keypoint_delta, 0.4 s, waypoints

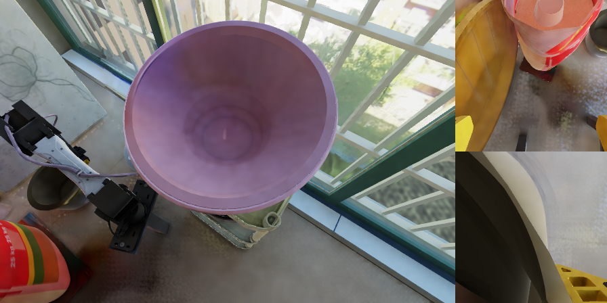R -649 857 370, 1 99 -17, 52 14 84, 24. L -512 326 -154, -48 87 11, 21 -1 98, 94. Camera 958, 0 89 46, 100 0 0

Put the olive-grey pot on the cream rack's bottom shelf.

R488471506490501517464497477 L500500500500500500500500500
